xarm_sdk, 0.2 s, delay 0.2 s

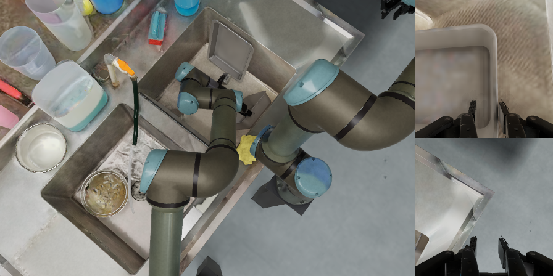R 117 -790 576, 0 0 -100, -86 -50 0, 31. L 307 -372 210, -83 -23 -51, -53 -1 85, 32. Camera 171 46 1575, 14 -17 -98, -78 -63 0
right.set_servo_cartesian([116.6, -790.2, 576.5, -180.0, 0.0, -59.7])
right.set_gripper_position(301)
left.set_servo_cartesian([307.2, -371.6, 209.7, 121.1, -6.5, -78.5])
left.set_gripper_position(307)

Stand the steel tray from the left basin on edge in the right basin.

right.set_servo_cartesian([116.4, -790.1, 576.3, -179.9, 0.0, -59.7])
right.set_gripper_position(303)
left.set_servo_cartesian([338.7, -362.7, 247.4, 122.9, -6.7, -78.3])
left.set_gripper_position(311)
